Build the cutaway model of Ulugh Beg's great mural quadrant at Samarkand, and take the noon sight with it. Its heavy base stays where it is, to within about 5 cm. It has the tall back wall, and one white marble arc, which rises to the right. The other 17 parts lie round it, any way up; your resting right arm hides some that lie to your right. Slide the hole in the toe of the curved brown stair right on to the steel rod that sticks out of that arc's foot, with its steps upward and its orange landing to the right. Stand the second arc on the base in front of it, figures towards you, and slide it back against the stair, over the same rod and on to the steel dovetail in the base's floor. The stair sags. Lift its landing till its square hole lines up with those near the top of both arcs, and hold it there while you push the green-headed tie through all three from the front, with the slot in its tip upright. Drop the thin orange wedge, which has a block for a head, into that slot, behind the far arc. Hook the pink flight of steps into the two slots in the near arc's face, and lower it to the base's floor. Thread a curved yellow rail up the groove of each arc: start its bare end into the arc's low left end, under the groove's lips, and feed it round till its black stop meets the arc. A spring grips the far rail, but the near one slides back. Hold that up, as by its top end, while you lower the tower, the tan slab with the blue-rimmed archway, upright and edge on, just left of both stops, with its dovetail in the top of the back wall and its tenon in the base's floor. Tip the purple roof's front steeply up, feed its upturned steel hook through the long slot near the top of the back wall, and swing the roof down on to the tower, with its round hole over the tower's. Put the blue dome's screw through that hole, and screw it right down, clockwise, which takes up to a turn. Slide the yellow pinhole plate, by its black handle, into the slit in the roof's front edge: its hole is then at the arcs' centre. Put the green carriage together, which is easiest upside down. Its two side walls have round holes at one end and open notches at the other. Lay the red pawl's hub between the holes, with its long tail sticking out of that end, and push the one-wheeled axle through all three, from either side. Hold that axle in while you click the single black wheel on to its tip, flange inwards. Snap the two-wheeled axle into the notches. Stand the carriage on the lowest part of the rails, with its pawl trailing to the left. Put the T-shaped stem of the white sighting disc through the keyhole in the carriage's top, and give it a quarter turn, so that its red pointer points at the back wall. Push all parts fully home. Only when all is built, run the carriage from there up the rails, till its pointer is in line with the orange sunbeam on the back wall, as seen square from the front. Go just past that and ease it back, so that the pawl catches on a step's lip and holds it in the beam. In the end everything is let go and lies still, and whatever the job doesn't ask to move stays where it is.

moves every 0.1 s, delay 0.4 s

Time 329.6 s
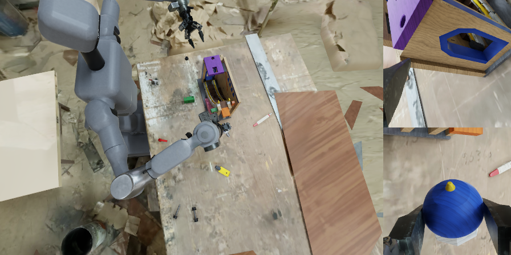C575 R540715311537587533583453530051e440675238 L511716433543551426441578520087e389681507

R498487536507496503490
R499492523504498502490
R500493522504499503490e508491507
R499490530507498504490e511490510
R499488535507497504490
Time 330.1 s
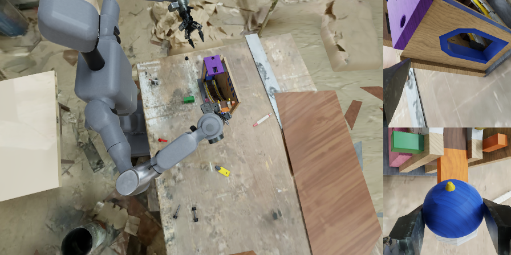C575 R539710325531585543583454531051e446673242 L511716433543551426441578520087e389681507

R500492521504498502490
R500493523504498503490
R499491530507498505490
R498490537508498505490
R499493523504499503490
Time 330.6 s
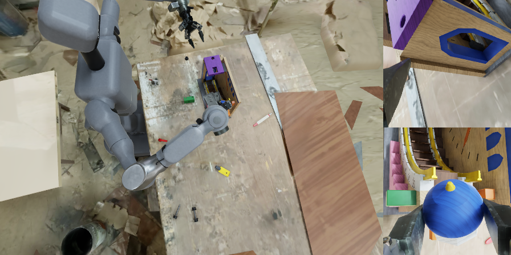C575 R538706338524582551585456530051e452670246 L511716433543551426441578520087e389681507

R499493523504499504490e509493510
R498491530506498506490e512493513
R499491535507498506490
R499494522504499504490
R499494522504500504490
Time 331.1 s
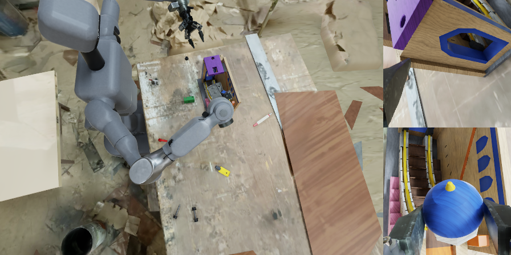C575 R537702352516578561587460528051e458670252 L511716433543551426441578520087e389681507

R497491530506499506490
R496491538507498507490
R498495524505499505490
R498495523504500505490
R498492529506500507490e511497517
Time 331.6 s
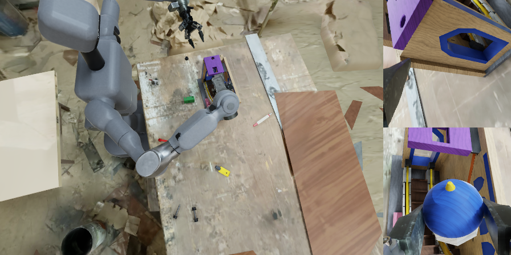C575 R536698366507573568590466527051e464668258 L511716433543551426441578520087e389681507

R495491538507499509490
R499496522503499505490
R498496523503499505490
R495493530505500508490
R493493537505499510490
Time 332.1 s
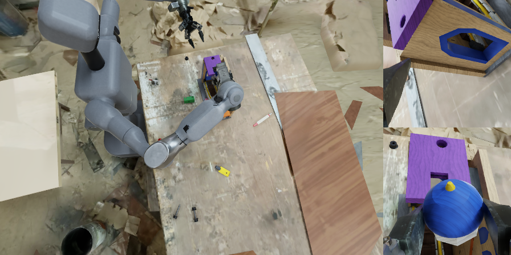C575 R534695381497565576593475525051e470669266 L511716433543551426441578520087e389681507

R496496523503499506490
R496496523503499506490
R494494528504500508490
R492495531504499509490
R494496525503499507490
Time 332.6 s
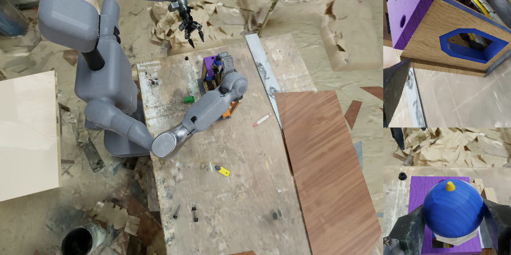C575 R532693394488560579595485526051e476670276 L511716433543551426441578520087e389681507

R496501518502500505490
R496504514502500504490
R497506511502500504490e502499506
R498505509501499503490e502497506
R499505506500500502490
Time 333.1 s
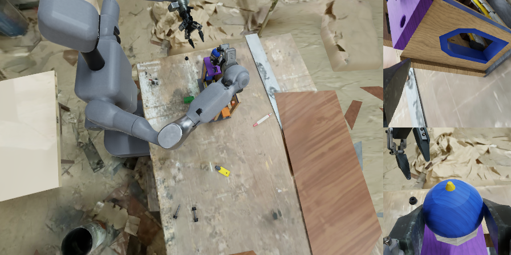C575 R529691406481553582597495526051e480671283 L511716433543551426441578520087e389681507

R498502506
R498503507501500502490
R497503507
R498502506500499502490
R499500503
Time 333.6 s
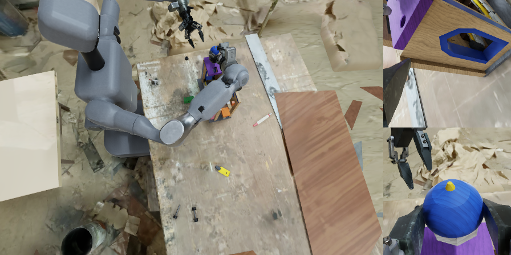C575 R528693410478551583597499525051e481672286 L511716433543551426441578520087e389681507

hold
hold
hold
R500503500501501500490
R501506500
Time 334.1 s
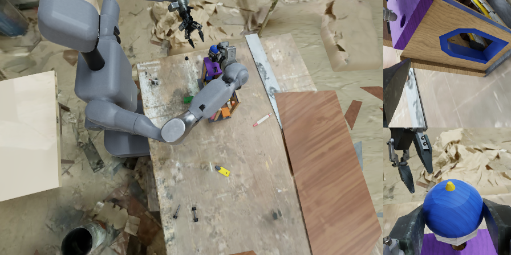C575 R528694413476550583596501526051e481673288 L511716433543551426441578520087e389681507

R501505500
R501504500
R501505500
R501505500
R501506499
R501507499
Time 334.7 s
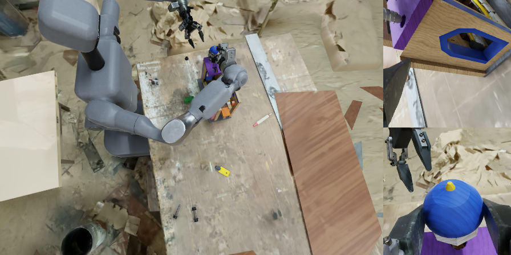C575 R528696413477549584597502526051e481675288 L511716433543551426441578520087e389681507

R501506499e499497498
R500506499e499496498
R500507498
R500506499
R500507499
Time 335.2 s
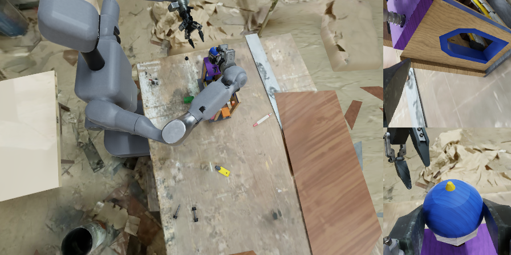C575 R528699413477549584597502526051e481675287 L511716433543551426441578520087e389681507

R499507499
R499506499
R499506499
R500507499
R500506499
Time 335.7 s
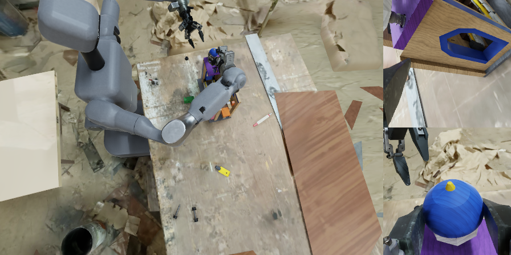C575 R528701413477549584597501526051e481675287 L511716433543551426441578520087e389681507

R500507499
R500510499
R500510500
R500506500
R500504500
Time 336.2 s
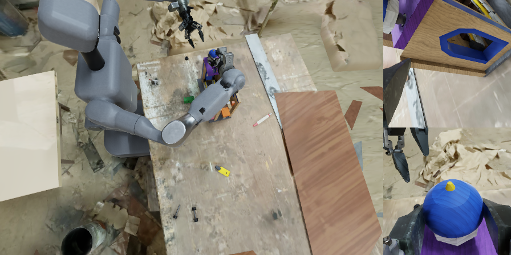C575 R527703413477549584597501526051e481676286 L511716433543551426441578520087e389681507

R500504500
R500504500
R500504500
R500504500
R500504500
R500504500
R500504500499500500514
R500504500499500500514
R500504500499500500512
R501500500500500500505
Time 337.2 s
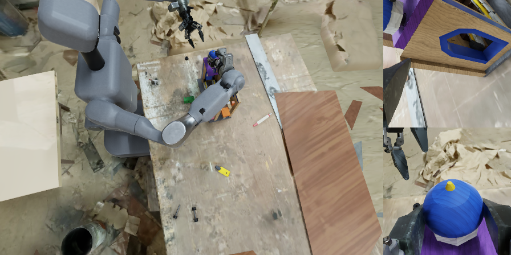C575 R527704413477549584597501526051e481677286 L511716433543551426441578520087e389681507

hold
hold
hold
hold
hold
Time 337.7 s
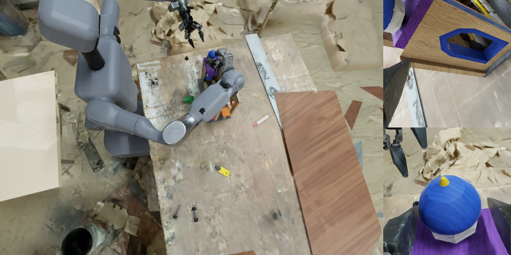C575 R528705413477549584597501526064e481677286 L511716433543551426441578520087e390681507

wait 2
R501496494 L513494496503496504481
R503493488 L526489492505492508481
R505492487 L525484489504493506485
R507489479 L521485491505492508495
R507485470 L522485490506490512500
R508488477 L515485490504495506500
R504494476502501500500 L511488494503496505500
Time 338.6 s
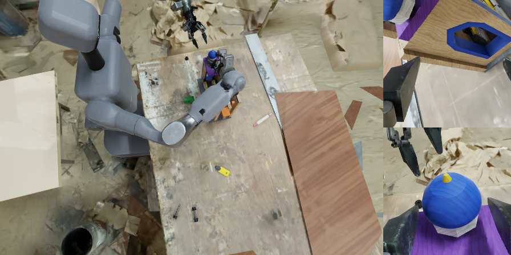C575 R528704410476549584597502526064e480676284 L518713431544559432433572519069e397678507

R497498470 L510493496504493509500
R499499465502501500500 L511489491504493509500
R495501467 L509489493504493509500
R491504466 L508490495504492509500
R491505468501500501500 L507491494504493508500
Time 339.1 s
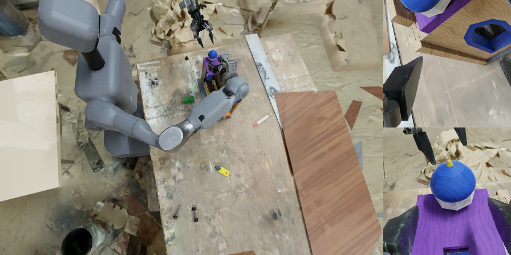C575 R529700397476548584596501526064e477675278 L526709427541571443420558515068e410672504

R490506468 L506494496504493509500
R488507467 L505495497504492510500
R489507469 L505495498504493509500
R494505482 L504494498504491510500
R497502494 L504494499506488512500
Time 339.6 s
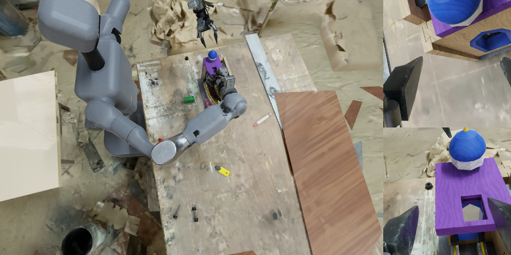C575 R526702381476547585596501526064e471677266 L529705424535581453410543508068e422664499

L504493499507488512500
L505492500507488511500e516463473
L504493502507486511500e513460471
L504492504508485510500
Re498493498 L503492500508486510500
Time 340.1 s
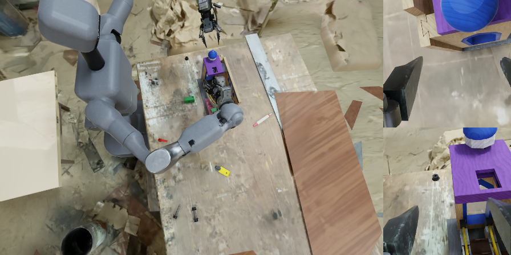C575 R523703374476546585596501526064e466678259 L531702422524591466403524495068e433654490

Re498493498 L503492497508486510500e510452452
L503492492509486510500e503436432
L505490498512485508500
L504493497510488506500
L502497496506492504500e501478452
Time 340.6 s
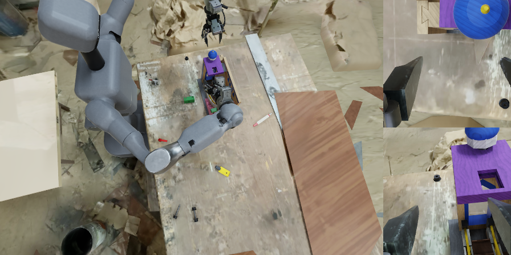C575 R523703373476546585596502526064e466677259 L531700418510597480403505474068e441637472

L501499496504494502500
L501499498504496502500
Re498494499 L500498497503497502500
Re498493499 L500499495502497502500e501494476
L499500496502497502500e500494476
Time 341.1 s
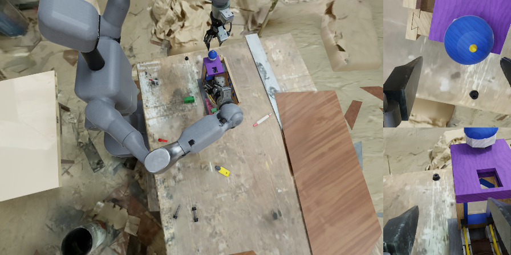C575 R523703373476546585597501526064e466676259 L532698413502600494409499459068e443618444

L500499497503497501500
L500499498502498501500
hold
Le500499494
L501501502e499499495
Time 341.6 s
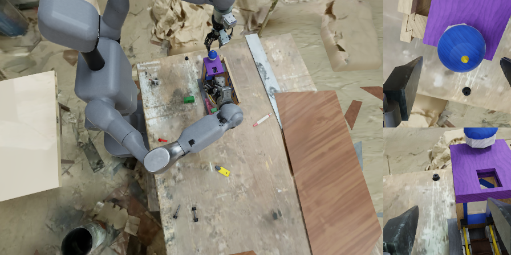C575 R523703373476546585597501526064e466675259 L531698410499600498411498455068e444615434

L501500503
L501499502
hold
hold
L499509501500500500494
